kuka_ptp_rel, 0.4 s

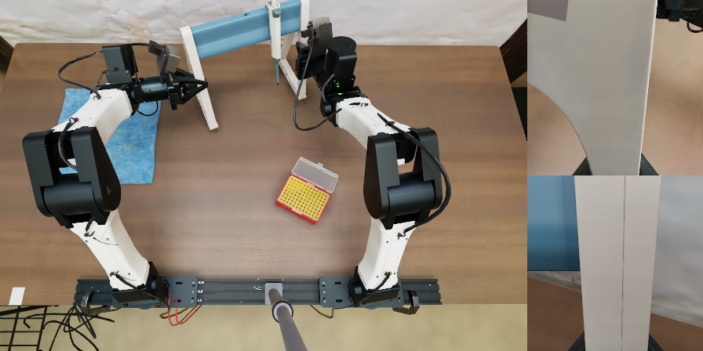R joints 9 124 83 25 -11 -1, 606 -112 173, 89 35 -28, 35 -93 -3, 22. L joints 7 123 86 -11 73 28, 494 142 168, 30 -93 -22, -87 -36 32, 14. Camera 61 -5 788, 30 -1 -95, 0 -100 1

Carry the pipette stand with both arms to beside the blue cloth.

R: PTP_REL {A1 0.08, A2 1.29, A3 -0.32, A4 1.31, A5 -0.15, A6 -0.10}
R: GRIP(0.0)
L: PTP_REL {A1 0.34, A2 1.38, A3 -0.21, A4 0.32, A5 0.07, A6 1.47}
L: GRIP(0.0)
